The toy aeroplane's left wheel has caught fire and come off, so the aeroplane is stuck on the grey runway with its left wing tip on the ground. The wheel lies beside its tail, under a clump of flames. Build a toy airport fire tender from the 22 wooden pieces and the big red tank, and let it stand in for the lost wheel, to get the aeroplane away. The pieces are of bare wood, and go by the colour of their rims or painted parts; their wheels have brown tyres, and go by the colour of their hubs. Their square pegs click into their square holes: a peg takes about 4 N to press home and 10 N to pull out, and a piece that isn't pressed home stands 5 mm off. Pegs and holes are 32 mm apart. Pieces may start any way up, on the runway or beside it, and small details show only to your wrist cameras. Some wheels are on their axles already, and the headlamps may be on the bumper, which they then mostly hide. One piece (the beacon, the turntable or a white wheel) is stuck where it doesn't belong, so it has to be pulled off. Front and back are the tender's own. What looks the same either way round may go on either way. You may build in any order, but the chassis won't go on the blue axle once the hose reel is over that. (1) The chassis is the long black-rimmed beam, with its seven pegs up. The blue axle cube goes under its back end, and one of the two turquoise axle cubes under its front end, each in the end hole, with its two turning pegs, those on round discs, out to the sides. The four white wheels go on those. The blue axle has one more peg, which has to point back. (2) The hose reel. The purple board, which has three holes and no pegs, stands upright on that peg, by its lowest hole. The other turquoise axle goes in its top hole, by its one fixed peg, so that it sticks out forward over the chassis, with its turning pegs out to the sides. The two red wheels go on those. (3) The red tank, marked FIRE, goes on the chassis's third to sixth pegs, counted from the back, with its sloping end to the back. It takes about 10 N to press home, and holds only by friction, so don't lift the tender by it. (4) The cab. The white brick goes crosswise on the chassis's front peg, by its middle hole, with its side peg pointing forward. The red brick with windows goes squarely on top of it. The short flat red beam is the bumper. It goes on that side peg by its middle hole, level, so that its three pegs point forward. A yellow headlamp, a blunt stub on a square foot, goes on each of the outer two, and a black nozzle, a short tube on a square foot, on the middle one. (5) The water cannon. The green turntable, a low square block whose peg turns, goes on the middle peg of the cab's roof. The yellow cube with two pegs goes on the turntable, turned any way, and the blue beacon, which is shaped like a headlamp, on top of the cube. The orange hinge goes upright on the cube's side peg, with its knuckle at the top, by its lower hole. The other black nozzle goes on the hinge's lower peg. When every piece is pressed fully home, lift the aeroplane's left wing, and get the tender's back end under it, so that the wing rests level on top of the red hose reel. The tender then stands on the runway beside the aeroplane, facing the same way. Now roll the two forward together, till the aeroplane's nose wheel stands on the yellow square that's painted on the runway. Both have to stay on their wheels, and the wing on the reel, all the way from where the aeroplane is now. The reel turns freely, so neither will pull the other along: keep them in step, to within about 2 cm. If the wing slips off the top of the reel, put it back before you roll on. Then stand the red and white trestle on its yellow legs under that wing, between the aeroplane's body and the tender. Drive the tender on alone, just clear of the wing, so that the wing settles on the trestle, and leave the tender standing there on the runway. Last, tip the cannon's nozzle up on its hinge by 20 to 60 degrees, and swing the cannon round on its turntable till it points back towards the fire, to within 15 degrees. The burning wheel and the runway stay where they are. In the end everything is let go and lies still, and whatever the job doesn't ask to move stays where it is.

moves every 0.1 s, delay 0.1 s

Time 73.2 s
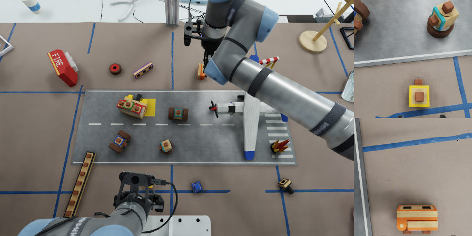C569 R533657371501600500513500599080 L476659247503597525599500488049

R490536500 L501532520
R493536500 L501533517
R495533499 L501531514
R497524499 L500523510
R498516498 L500515507
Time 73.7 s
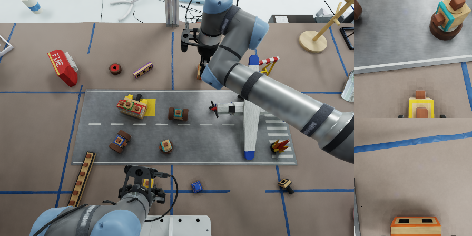C569 R531666371501600500512500599080 L476667251503597525599500488049

R499510498 L500509504
R499505498 L500505503
R499503499500499500460 L500503502501499500460
R499502499500499500460 L499501502501499500460
R499502499500499500460 L499501502501499500460
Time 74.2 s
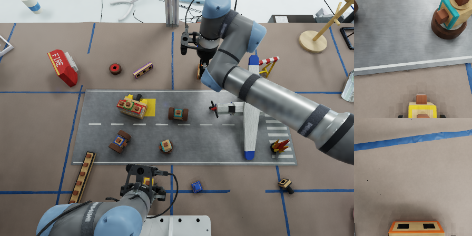C569 R530668371501600500512500599080 L476669252503597525599500488049

R500502499
R500502498500500500460 L499501500500500500467
R500502498500500500460 L500501500500500500469
R500502498500500500460 L500501500500501500469
R500502498 L500501500500501500469
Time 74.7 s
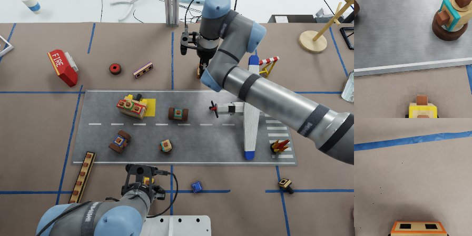C569 R530668371501600500512500599064 L477669252503597525599500488032

R500502498
R501502498
R501501498
R501501498
R501502498
R501502498
R502502499
R502502499
R502502499
R502502499
R502502499
R502502499
R502501498
R502501498
R502501498
R502501498
R502502499
R501502499
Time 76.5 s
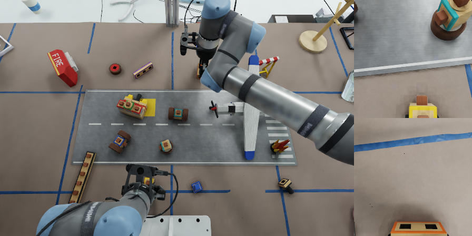C569 R530668371501600500511500599064 L477669252504597525599499488032

R501502499
R500487497 L499489502
R499473495499501499490 L499477503501501500490
R492455478495503499490 L501464518504511498490
R486440463491504498490 L504453532507522497490
R480432444485507497490 L506448553514539495490
R473428427480509497490 L508446569519553494490
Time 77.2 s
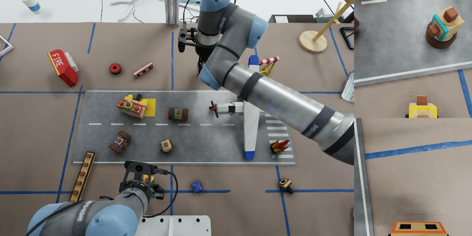C569 R527658364502600495514505599064 L477661257508596528597499476032

R468430415476510496490 L508449579527563495490
R465432407473512495490 L508452584533568495490
R461435401472512494490 L508456585539569497490
R457437397471512493490 L508460585544568499490
R459441402473511493490 L509463585549565501490
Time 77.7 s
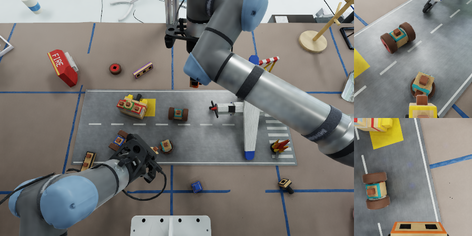C569 R518638338505595469526529592064 L480647281537584540561511421032

R461445407475510493490 L510464585553563502490
R467455424480508494490 L513464585558559504490
R473463439485506495490 L516464585561555505490
R481474460491504497490 L521463580561548505490
R488483476495502498490 L526463576559541505490
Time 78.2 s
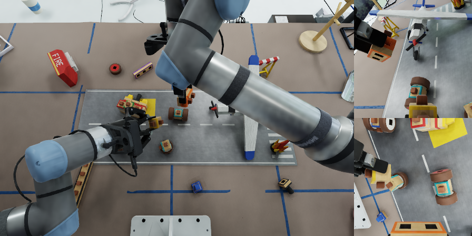C569 R508624314507585448536546581064 L485637306565559548505560420032

R493490487 L525467561548531503490
R496495494 L524471548538522502490
R497497497 L518479531525514501490
R497498499 L512486519515508501490
R497498500 L507492511508504501490
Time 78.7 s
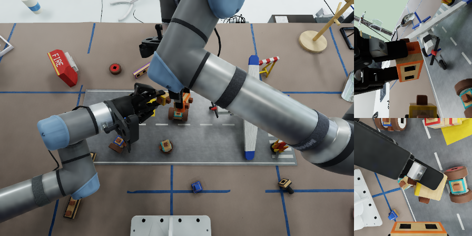C569 R507622311508584446537548580064 L491629321577539550486587453032

R498498500 L503495506503502500490
R498498500 L502497503
R498498500 L501498502
R498498500 L501498502
R498498500 L501498501
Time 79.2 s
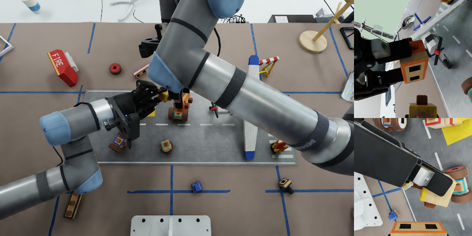C569 R506622311508584446537548580064 L492629322578538549485588456032

R498498500 L501498501
L501498501
L501498501
L501498501
L501498501
